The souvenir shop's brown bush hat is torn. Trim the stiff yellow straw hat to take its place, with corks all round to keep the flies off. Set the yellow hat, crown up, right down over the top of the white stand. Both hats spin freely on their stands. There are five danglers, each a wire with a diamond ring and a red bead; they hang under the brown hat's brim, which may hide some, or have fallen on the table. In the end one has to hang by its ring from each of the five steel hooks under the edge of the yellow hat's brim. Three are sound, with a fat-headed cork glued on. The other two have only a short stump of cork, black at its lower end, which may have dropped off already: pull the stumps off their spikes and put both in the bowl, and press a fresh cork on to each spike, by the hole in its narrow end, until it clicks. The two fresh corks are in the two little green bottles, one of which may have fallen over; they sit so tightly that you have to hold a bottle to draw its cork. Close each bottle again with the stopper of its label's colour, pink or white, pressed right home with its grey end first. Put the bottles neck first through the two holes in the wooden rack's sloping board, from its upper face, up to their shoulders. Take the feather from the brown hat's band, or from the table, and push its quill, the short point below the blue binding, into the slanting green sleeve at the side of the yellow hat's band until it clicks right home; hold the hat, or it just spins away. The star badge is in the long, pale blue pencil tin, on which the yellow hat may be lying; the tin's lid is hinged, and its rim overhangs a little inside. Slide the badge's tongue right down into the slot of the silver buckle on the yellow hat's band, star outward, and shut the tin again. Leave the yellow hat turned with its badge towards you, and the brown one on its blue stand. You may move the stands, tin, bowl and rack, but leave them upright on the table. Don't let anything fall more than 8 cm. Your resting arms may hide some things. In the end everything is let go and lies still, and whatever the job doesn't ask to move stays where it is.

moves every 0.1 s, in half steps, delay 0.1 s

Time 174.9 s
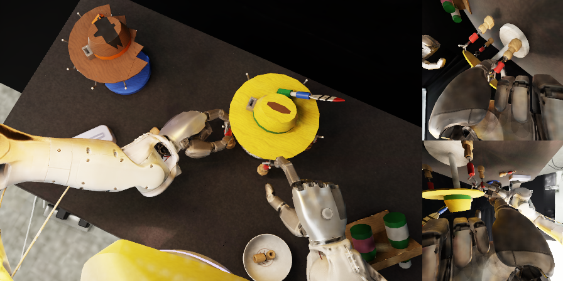C577 R532686272451566557467546418038e598639166 L507712298584554497495514599014e398645270

hold
L500500500500502500528
L500500500500500500528
L500500500500500500521
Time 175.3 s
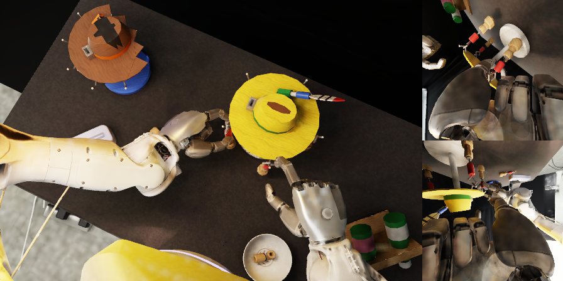C577 R532686272451566557467546418038e598639166 L507712299584554497495514599035e398645270

hold
hold
hold
hold
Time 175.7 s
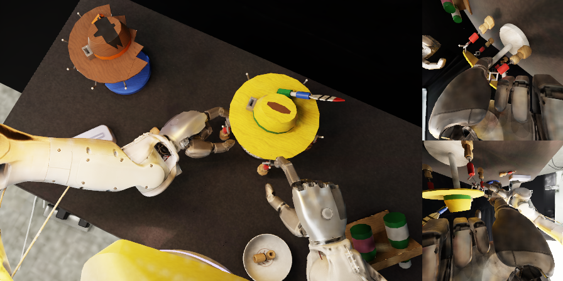C577 R532686272451566557467546418038e598639166 L507712298584554497495514599038e398645270

hold
hold
hold
hold
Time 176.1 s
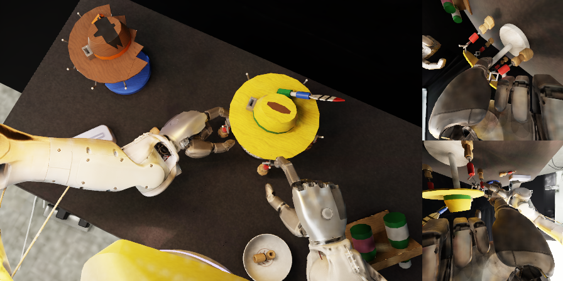C577 R532686272451566557467546418038e598639166 L507712298584554496495514599038e398645270

hold
hold
hold
hold
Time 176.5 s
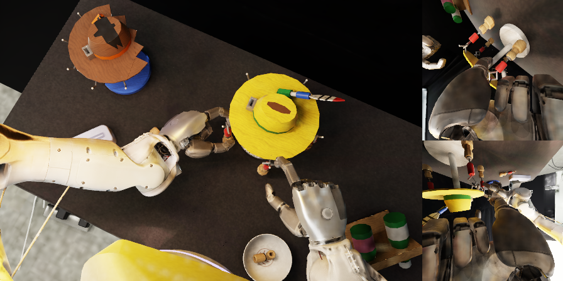C577 R532686272451566557467546418038e598639166 L507712298584554496495514599038e398645270

hold
hold
hold
hold
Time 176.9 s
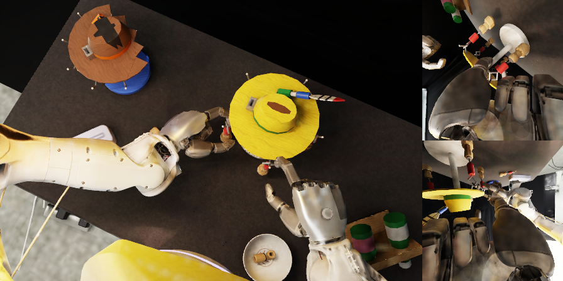C577 R532686272451566557467546418038e598639166 L507712298584554496495514599038e398645270

hold
hold
hold
hold
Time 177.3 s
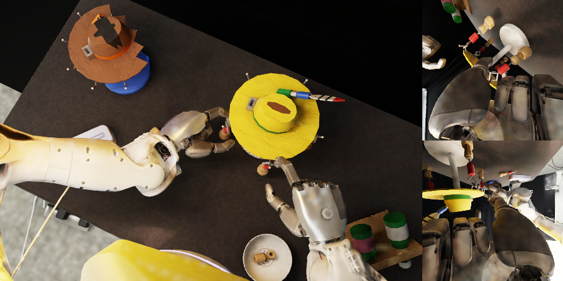C577 R532686272451566557467546418038e598639166 L507712298584554496495514599038e398645270

hold
hold
hold
hold
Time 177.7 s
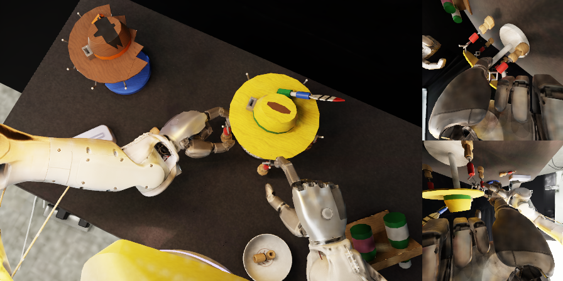C577 R532686272451566557467546418038e598639166 L507712298584554496495514599038e398645270

hold
hold
hold
hold
hold
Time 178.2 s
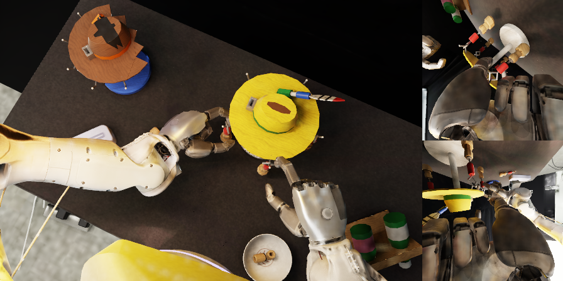C577 R532686272451566557467546418038e598639166 L507712298584554496495514599038e398645269

hold
L480498498
L461494498
L433498495499496504500
L410502495501494508500
L389512496501490515509
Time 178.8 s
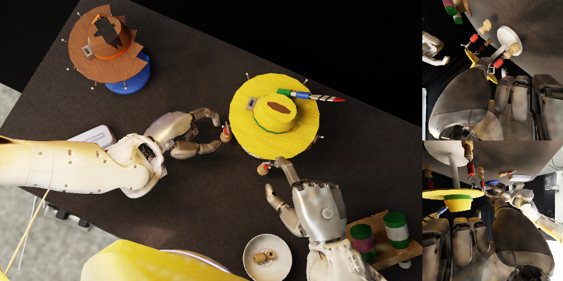C577 R532686272451566557467546418038e598639166 L496712298583556498494514599038e390641266

L377520491501488521509
L372522491501486523511
L373522492501484523508
L371524493499484523510
